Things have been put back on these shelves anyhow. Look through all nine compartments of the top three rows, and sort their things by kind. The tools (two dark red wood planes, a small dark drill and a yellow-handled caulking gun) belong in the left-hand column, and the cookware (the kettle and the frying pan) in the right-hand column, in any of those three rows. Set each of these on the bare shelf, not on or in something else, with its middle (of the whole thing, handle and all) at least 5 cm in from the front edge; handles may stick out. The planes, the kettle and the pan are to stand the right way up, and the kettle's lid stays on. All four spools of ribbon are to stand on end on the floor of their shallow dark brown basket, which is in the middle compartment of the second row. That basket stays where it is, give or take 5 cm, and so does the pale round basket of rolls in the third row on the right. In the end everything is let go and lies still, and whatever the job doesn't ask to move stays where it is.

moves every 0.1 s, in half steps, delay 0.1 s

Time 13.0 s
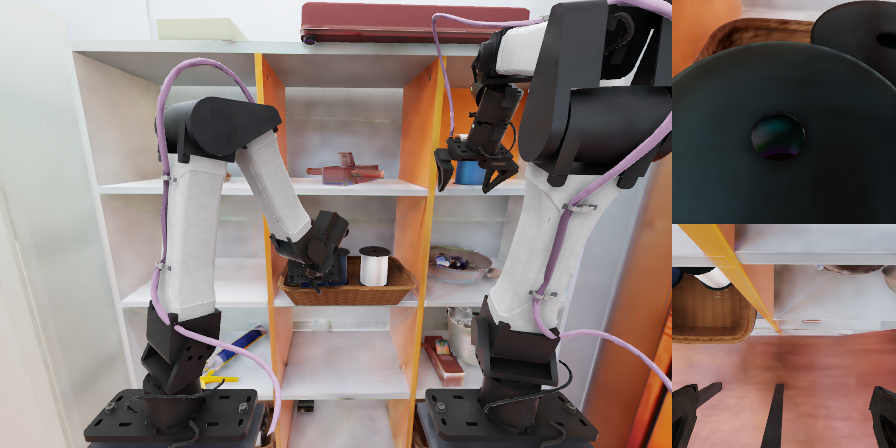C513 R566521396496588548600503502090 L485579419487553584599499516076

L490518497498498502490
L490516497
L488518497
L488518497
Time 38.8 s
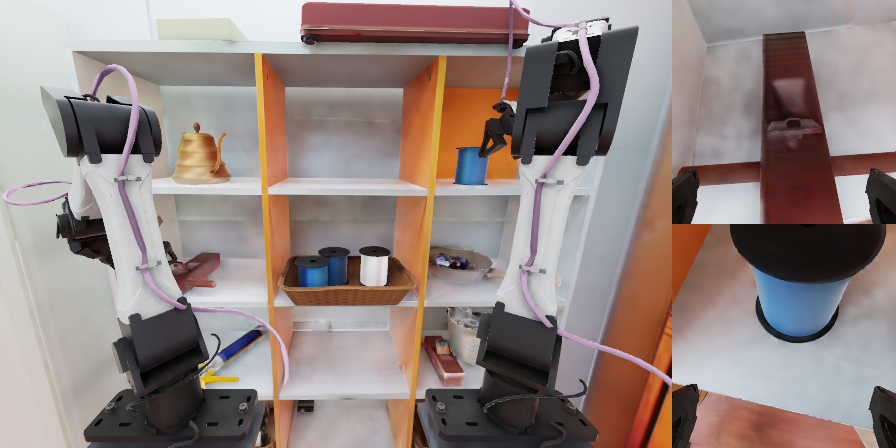C513 R594502419479566572597504525090 L386568414509551585599502488087

R521476527519482506500 L518474452510504501500
R512486521515484508500 L519476460508506501500
R504488517511486507500 L518480466508506501500
R502488514511488507500 L520484470506504499500
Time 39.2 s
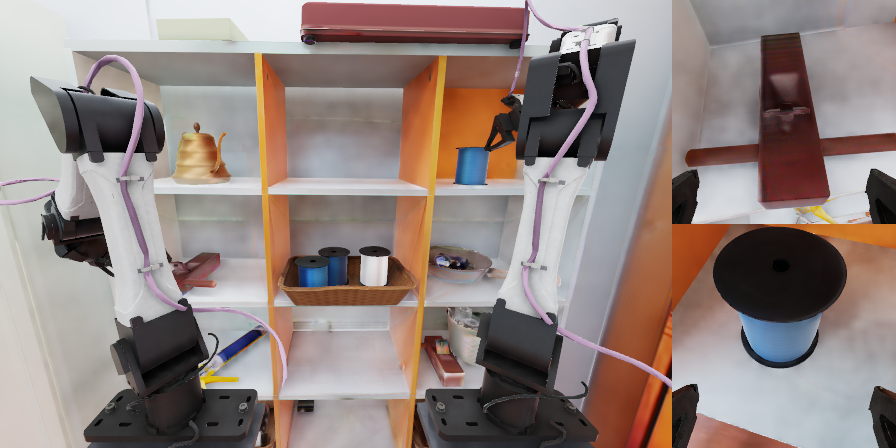C513 R599499423474559577595502530090 L386566407509549587599504487087

R505488513509488505500 L519486472506504499500
R505492511507490507500 L519486474506504499500
R507492511507490507500 L517484474506504499500
R505496509507490507500 L517484474506504499500
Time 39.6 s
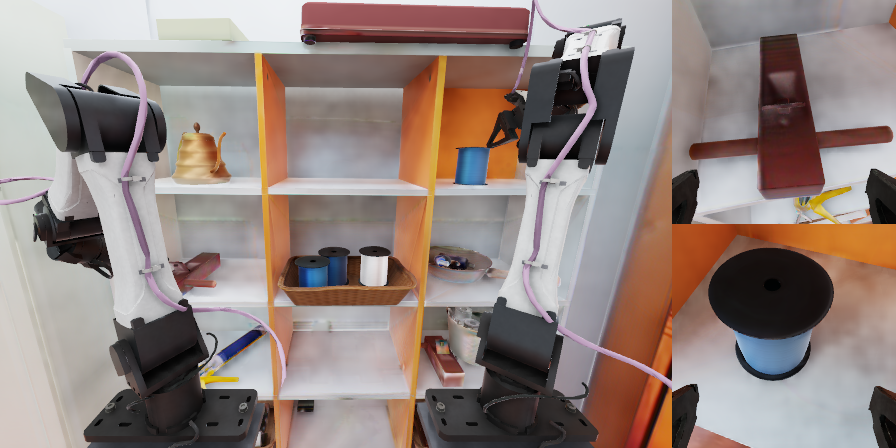C513 R600497425472555579594500534090 L387565404509547588599505487087

R501498506505492507500 L518486480504504498500
R498500504503494506500 L518490486
R496502504501494506500 L517492490
R496502502501494506500 L517494490
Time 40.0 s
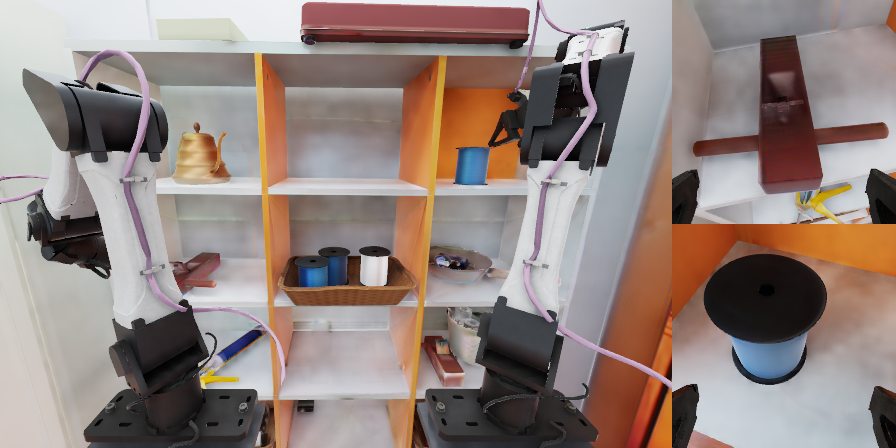C513 R601496426470553579594500535090 L387564403509546588599506487087

R496502502501496506500 L517492492
R496504502501496506500 L517492492
R498504502 L513492493
R500506502 L507496495
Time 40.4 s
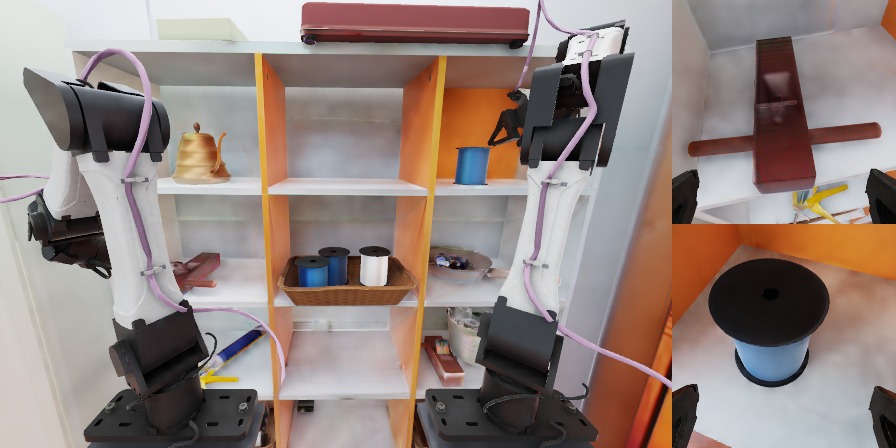C513 R601496426469552579593501536090 L388563402510546588599506486087

R500506502 L502500496
R500506500
R500504500
hold
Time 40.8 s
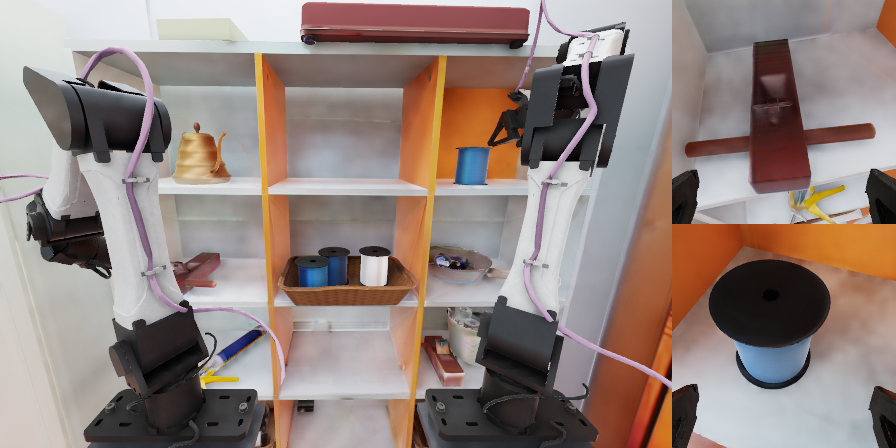C513 R601496426467552579593502537090 L389563401511545589599505485087

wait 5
R493506507498504500500
R486510515496508500500
R477514526496514498500
R468498531501520492500
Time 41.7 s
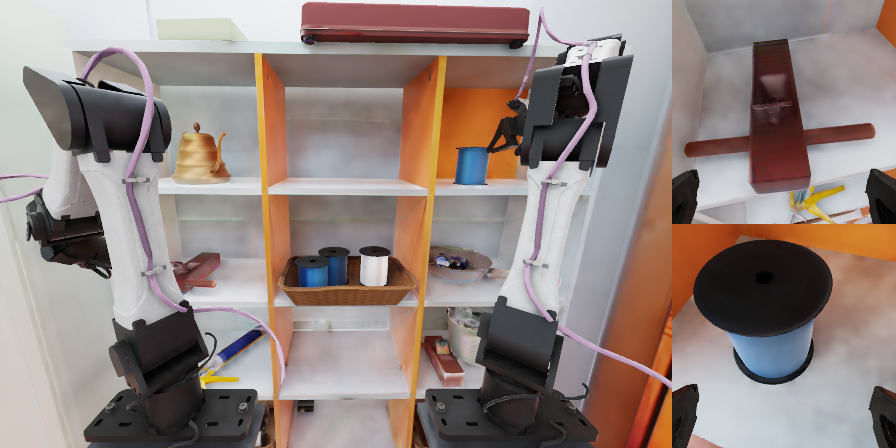C513 R601502427466554577593508536090 L389563401511545589599505485087

R464486532506526487500
R474478535510530485500
R486478537512532485500
R496482538514532487500
